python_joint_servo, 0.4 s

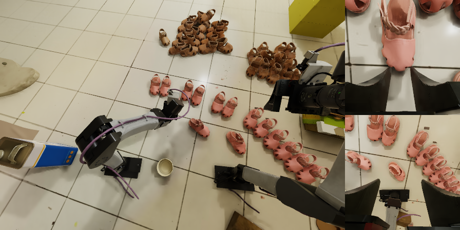R joints -12 85 110 -88 -4 -10, 267 -361 315, 46 -3 -89, -3 -100 2, 87. L joints -45 104 59 -10 -23 -29, 326 59 33, 65 -8 -76, -14 -99 -1, 39. Camera 57 4 728, 34 7 -94, 9 -100 -4
right.servo_j([-0.212, 1.479, 1.927, -1.540, -0.074, -0.173])
right.gripper.move(0.087)
left.servo_j([-0.780, 1.822, 1.024, -0.172, -0.408, -0.511])
left.gripper.move(0.039)

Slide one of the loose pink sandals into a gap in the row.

left.servo_j([-0.744, 1.899, 1.142, -0.210, -0.398, -0.494])
left.gripper.move(0.038)
